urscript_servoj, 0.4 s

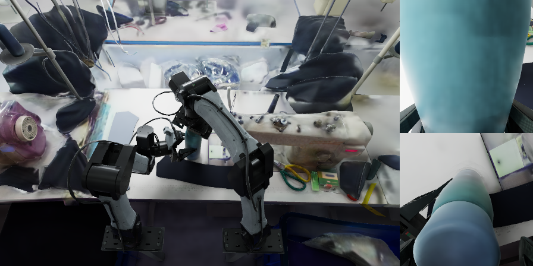R joints 35 111 118 -89 3 59, 320 3 211, 14 4 -99, -41 -91 -9, 83. L joints -7 103 30 51 62 20, 331 17 104, 33 -93 -17, -94 -33 -2, 62. Camera -129 -22 915, 53 0 -85, 2 -100 0
servoj([0.6069, 1.9460, 2.0614, -1.5555, 0.0471, 1.0372]) # right
rq_move(39) # right
servoj([-0.1234, 1.7897, 0.5282, 0.8973, 1.0742, 0.3446]) # left
rq_move(93) # left

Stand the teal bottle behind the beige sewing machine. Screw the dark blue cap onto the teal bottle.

servoj([0.5943, 1.8884, 2.1225, -1.5821, 0.0174, 0.8340]) # right
rq_move(26) # right
servoj([-0.1244, 1.7935, 0.5278, 0.8975, 1.0973, 0.4154]) # left
rq_move(197) # left
